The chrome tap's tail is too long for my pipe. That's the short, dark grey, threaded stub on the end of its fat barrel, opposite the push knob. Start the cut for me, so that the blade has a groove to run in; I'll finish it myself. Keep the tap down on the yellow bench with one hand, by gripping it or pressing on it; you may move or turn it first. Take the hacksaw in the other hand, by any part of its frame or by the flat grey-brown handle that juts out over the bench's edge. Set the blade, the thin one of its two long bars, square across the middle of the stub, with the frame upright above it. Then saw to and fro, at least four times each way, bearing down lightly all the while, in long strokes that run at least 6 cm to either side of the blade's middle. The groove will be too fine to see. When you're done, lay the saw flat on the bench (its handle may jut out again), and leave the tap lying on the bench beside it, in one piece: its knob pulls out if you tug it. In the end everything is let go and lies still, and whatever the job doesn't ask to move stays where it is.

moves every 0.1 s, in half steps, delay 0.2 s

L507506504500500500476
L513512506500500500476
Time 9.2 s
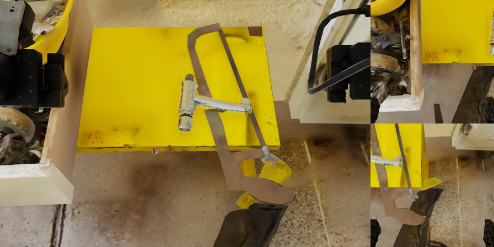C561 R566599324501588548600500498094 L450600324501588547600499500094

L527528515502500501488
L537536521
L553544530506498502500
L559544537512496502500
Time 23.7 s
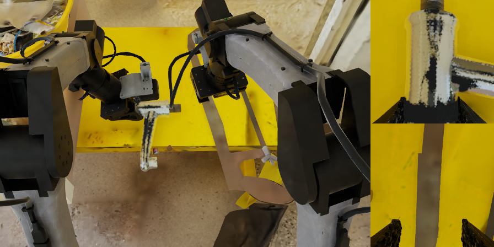C561 R519661362493597523596501529056 L477671355544589507510503401042

L512506483491498489490
L512506483491498490490
L510504482491498490490
L509504480491498490490
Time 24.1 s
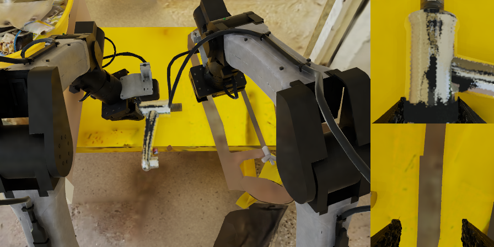C561 R519661362493597523596501528056 L478672356546589508510504401042

L509504480488498492490
L509504480488498492490
L509504480490498492490
L506502481489498494490
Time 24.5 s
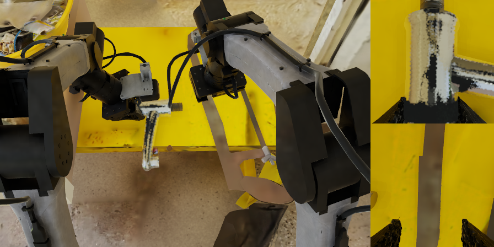C561 R519661362493597523596501528056 L478672356547588508510504401042

L506502481491498497490
L503500484491498497490
L503500484491498497490
L505500485492500497490
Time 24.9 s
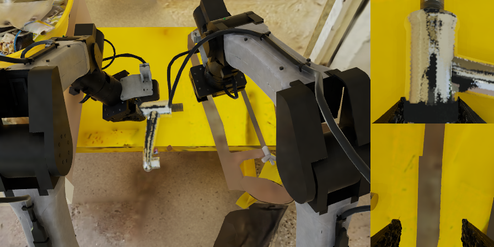C561 R519661362493597523596500528056 L478672355548587508510503401042

L505500485492500497490
L503500486492500497490
L502500488
L503500491
L502500494
hold
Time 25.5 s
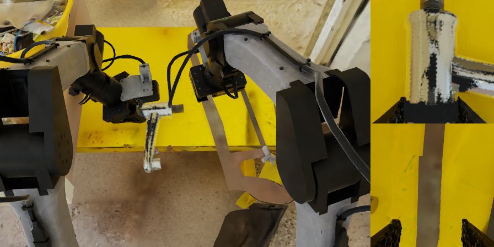C561 R519661362493597523596500528056 L479672354549587505511500401042

hold
hold
hold
hold
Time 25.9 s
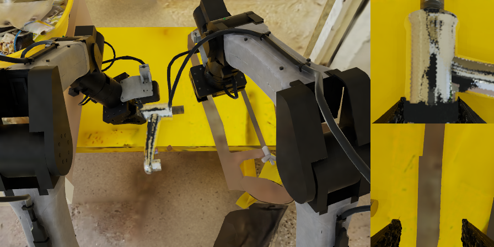C561 R519661362493597523596500528056 L479672354550587505511499401042

R499508504
R497516508 L497502501
R492532516 L497504501501500503490
R490544522500502500500 L499504502
R492534518 L499504502
R493530515 L497506501501500504490
R491524514 L497508501
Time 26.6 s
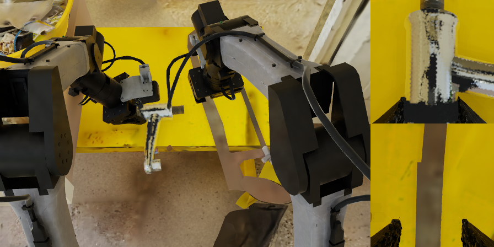C561 R518668364493597522596500528056 L479672354550587505511499401042

R491526514501504503500 L496508501
R492524510 L497508501
R494520506 L497508501
R494516504 L497510501
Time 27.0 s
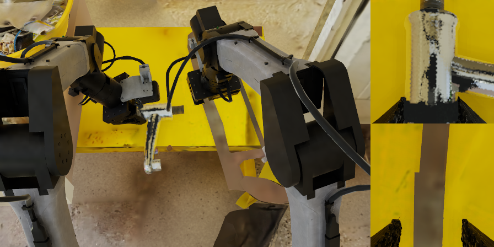C561 R518672366493597522596500527056 L479672354550587505511499401042

R495516503 L497510501500498506490
R496516501 L497510501500498506490
R497520495 L497510501
R499524491 L497508501
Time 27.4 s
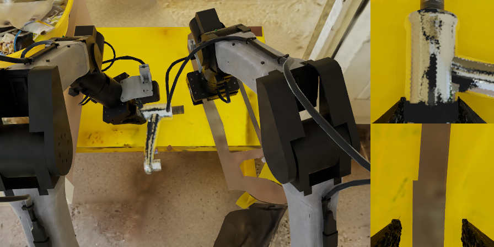C561 R517673368493597524596501527056 L479672354550587505511499401042

R499522489 L496510501
R500522487 L496510501
R501522484 L496508501
R502522482494502498500 L496510501
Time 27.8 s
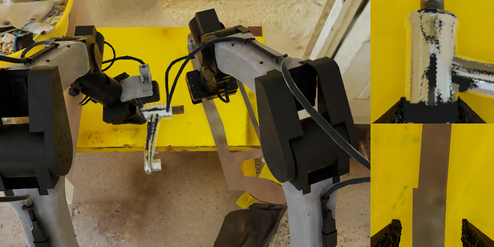C561 R517674369492597525596501527056 L479672354550587505511499401042

R502520482494502498500 L497510501
R502520482494500498500 L496510501
R501516484494500498500 L496510501
R502512488 L497510501
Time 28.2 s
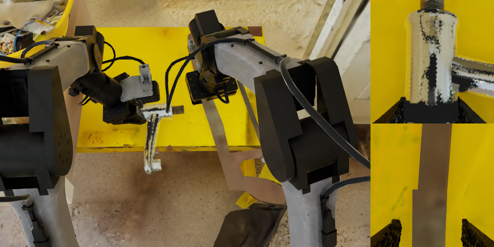C561 R517675368493597524596501526056 L479672354550587505511499401042

R502512488 L497510501
R502512488 L496510501
R502512488496500499460 L496510501
R502512488496500499460 L496510501
R504512487494500498465 L496510501
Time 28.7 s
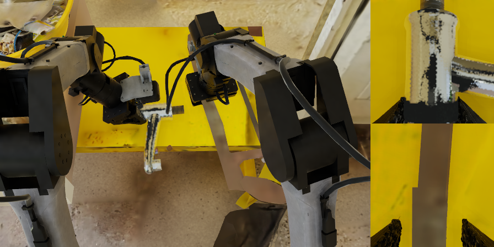C561 R516675368492597525596501527036 L479672354550587505511499401042

R509512486494500498469 L496510501
R508512488494500498469 L497508501
R508512488494500498469 L496510501
R508512488494500498490 L496510501
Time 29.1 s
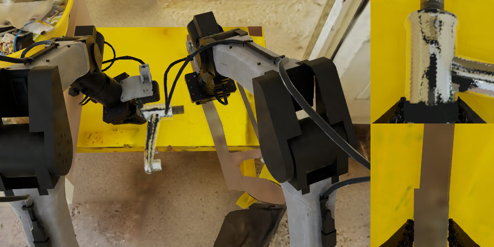C561 R516675368492596525596501527033 L479672354550587505511499401042

R506512487494500498490 L496510501
R506502487 L497510501
R508494488 L497510501
R508472488496502499490 L496510501
R508448488 L496510501
R505420491498502506490 L497510501
R503392491499504510490 L497510501
R496370494496504524490 L496510501
R489352501499504535490 L496508501
R485340508500506551490 L497508501
R487356508505504542490 L496510501
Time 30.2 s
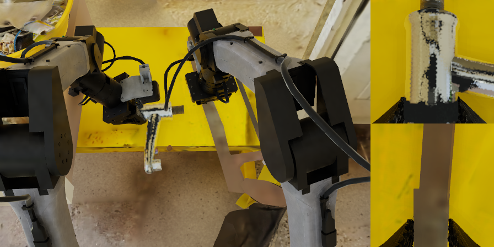C561 R516672366489598518597506525033 L479672354550587505511499401042

R480348508507504549490 L496510501
R477360507510502539490 L496510501
R470350507509502549490 L496510501
R472358508511502542490 L496510501
